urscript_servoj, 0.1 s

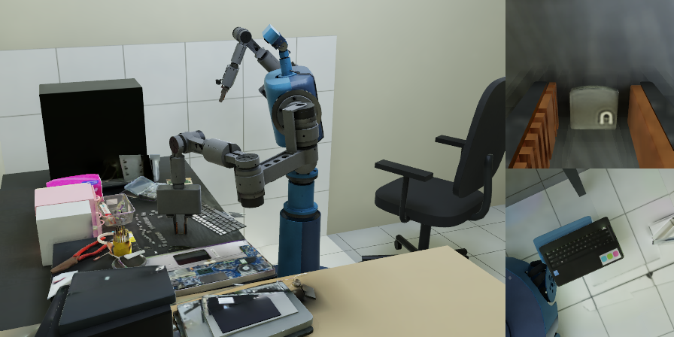R joints -123 8 115 -79 112 25, 324 -487 259, 36 7 -93, -6 -99 -9, 68. L joints -5 44 -97 -85 86 40, 427 352 13, 0 0 -100, -100 1 0, 23. Base. Camera 209 1979 819, -1 -94 -34, -100 1 0
servoj([-2.1388, 0.1480, 2.0101, -1.3723, 1.9598, 0.4348]) # right
rq_move(0) # right
servoj([-0.0876, 0.7597, -1.6956, -1.4860, 1.5019, 0.6905]) # left
rq_move(168) # left
set_base([0.000, 0.000, 0.0000])

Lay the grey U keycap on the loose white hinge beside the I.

servoj([-0.0851, 0.7656, -1.6840, -1.4823, 1.4974, 0.6967]) # left
rq_move(222) # left
set_base([0.000, 0.000, 0.0001])
